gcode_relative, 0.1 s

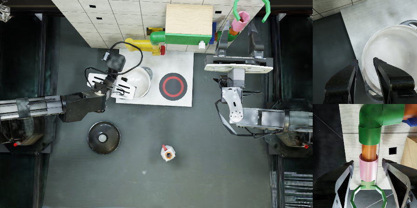R 240 -190 351, 100 -6 -5, 6 100 -2, 45. L 167 137 61, 46 -15 -88, -30 -95 0, 25. Camera -2 0 949, 9 1 -100, 1 -100 -1

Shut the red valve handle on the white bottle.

T1 G91 G1 X-2.2 Y-0.2 Z0.4 A0.0 B0.0 C0.0 S46.0
T2 G91 G1 X-0.1 Y0.5 Z-1.4 A0.1 B0.2 C-0.3 S26.0
